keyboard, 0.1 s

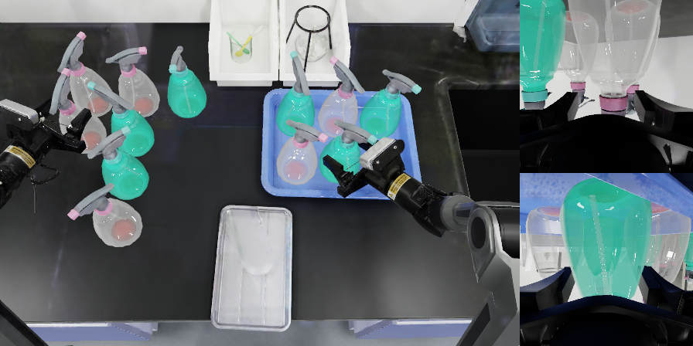R 179 766 423, -61 30 73, -76 0 -65, 69. L -380 724 492, 37 21 91, -93 0 37, 64. Camera 860, 1 90 44, 100 -1 0

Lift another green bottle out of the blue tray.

R> r7 x41 L> a3 r2 s9
